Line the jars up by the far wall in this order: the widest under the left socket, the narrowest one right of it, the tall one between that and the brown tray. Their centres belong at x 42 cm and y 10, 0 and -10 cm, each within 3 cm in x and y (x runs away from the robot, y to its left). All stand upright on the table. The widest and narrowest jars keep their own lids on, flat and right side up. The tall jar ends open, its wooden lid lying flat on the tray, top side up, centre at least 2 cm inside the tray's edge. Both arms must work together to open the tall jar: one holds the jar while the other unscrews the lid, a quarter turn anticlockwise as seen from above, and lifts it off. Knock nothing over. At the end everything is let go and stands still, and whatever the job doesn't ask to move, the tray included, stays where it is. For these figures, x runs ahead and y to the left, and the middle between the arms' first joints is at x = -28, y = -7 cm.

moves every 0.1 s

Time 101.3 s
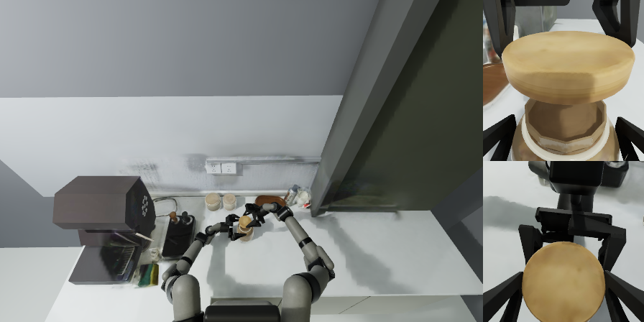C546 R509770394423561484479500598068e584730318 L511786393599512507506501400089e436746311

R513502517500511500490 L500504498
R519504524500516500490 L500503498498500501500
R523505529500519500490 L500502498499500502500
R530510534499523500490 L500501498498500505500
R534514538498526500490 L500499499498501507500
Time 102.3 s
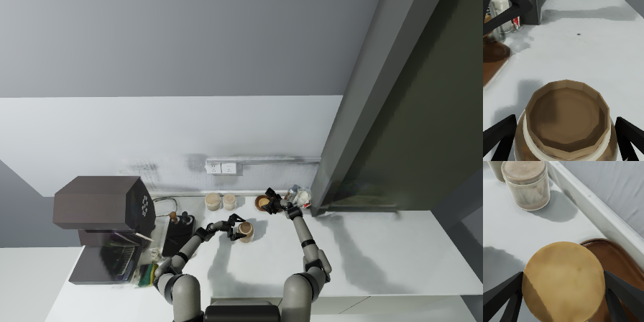C546 R541780430438561549561498579068e580735318 L511787391595531504505498400088e429739312

R525524527499529501490 L500489506
R520525522499528501490 L501488506
R517525519499529500490 L503489505
R513526514499527500490 L503490504501499499483
R509526511500526501490 L503489504501499499483
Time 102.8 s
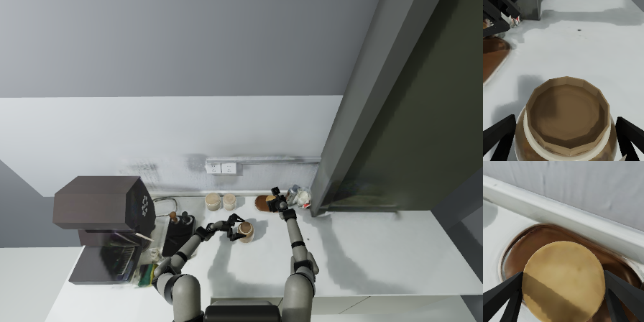C546 R553791441470561574592499539068e569742320 L511787391594533505506498400088e428738312

R505527508500519501490 L503489505501500499464
R500527505499513501490 L503491505501500499465
R498520504500507500490 L503490504501500498466
R497512504501503500490 L503490504501500498466
R497503505 L503488504
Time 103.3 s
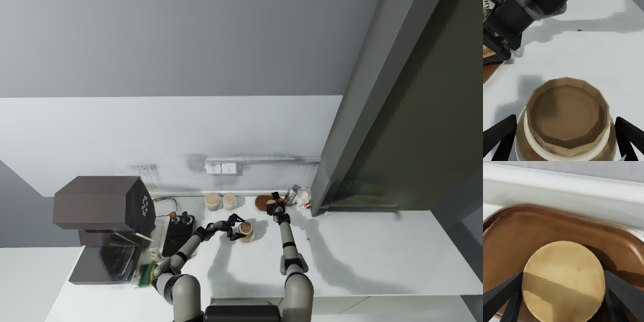C546 R554803442482562576597501522068e560743323 L511787391594533505506498400087e428738312

R498501504 L503485505
R498503503 L503481505
R498504502 L503477505
R498501502 L503474505501500499469
R497498502 L502476505500500499479
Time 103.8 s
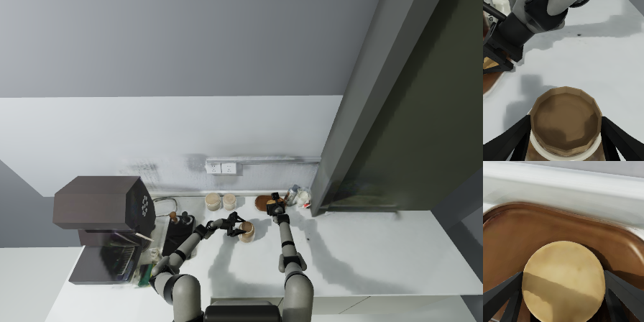C546 R555805442483562577598500521068e558741325 L511782391594534505505500400061e427736312

R497498502 L501481504500500499492
R498498502 L503480505501500497492
R498498502 L505481505501500497491
R498498502 L505481506502500497490
R497498501 L505481506502500497490
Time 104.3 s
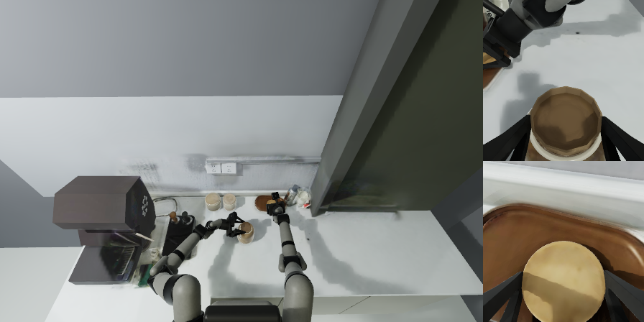C546 R555805442483562577598500521068e558741325 L510782390593535504506497400061e425735312

R497499501 L505481506502500497490
R498500500 L505481507502500497490
R498500500 L506481507502500497490
R498501500 L506481507502500497490
R498500501 L505482507502500497490
R497500501 L505482507502500497490
R497499501 L505482507502500497490
R497498501 L505482507502500497490
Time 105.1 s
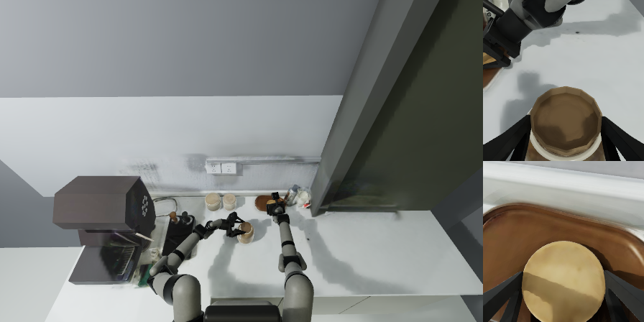C546 R555805442483562577598500521068e558741325 L510782390593536504506497400061e425735312

R497498501 L505482507502500497490
R498499500 L504485506502500497490
L504488504
R498499501 L502493502
R498500500 L502494502
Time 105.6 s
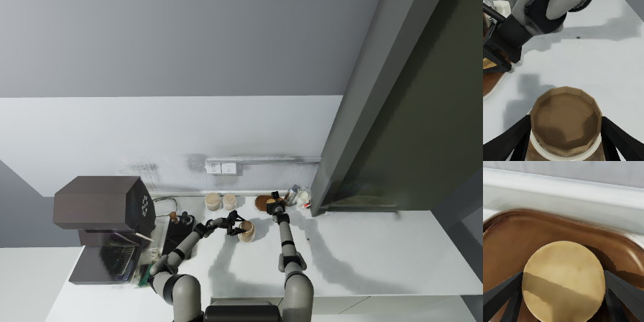C546 R554803443483561577598500522068e558741325 L511779391594534504506498400061e425734312

R498501500 L501495502
R499502500 L501495502
R498501500 L501495502
R498501500 L501495502
R498499501 L501495502
R498499501 L501495502
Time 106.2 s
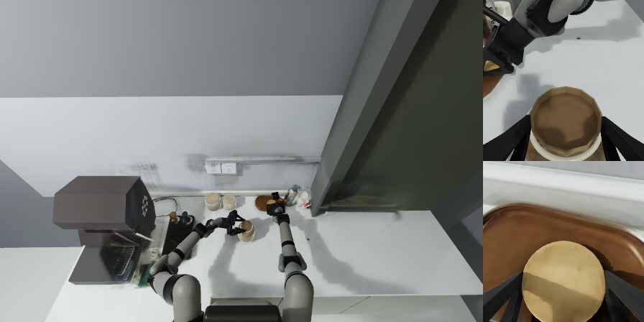C546 R555805442483562577598500521068e558741325 L511779392594534505506498400061e425734312

R498499501 L501496501
R498499501 L501497501
R498498501
R498499500
hold
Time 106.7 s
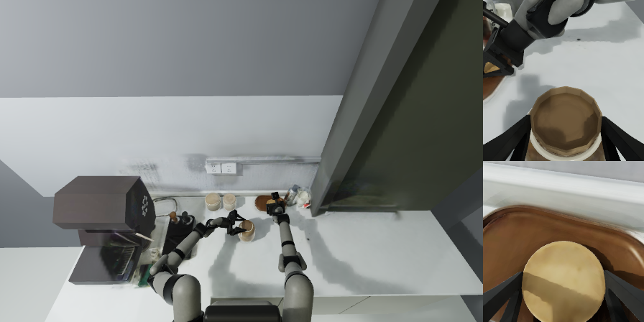C546 R554804443483561577598500522068e558741325 L511778392594534505506498400061e425734313

hold
hold
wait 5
R500501500 L500501502500499500490
R500502501 L500501504500498500490
R500503500 L500501508500496500490
